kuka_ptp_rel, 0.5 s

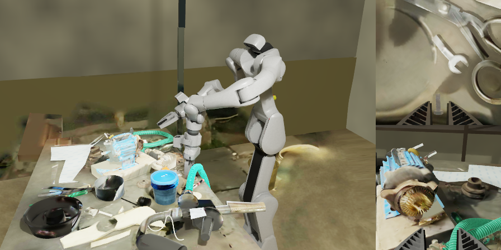R joints -96 -22 -9 -156 43 -59 -45, 476 -158 199, 88 4 -48, 4 -100 0, 36. L joints -13 48 107 -107 -114 59 33, 423 143 19, 7 -7 -99, -69 -72 0, 17. Camera 959 1629 870, -32 -88 -34, -94 34 0

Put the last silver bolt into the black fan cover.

R: GRIP(36.1)
L: PTP_REL {A1 0.14, A2 0.15, A3 0.04, A4 -0.04, A5 0.38, A6 -0.05, A7 -0.21}
L: GRIP(18.1)
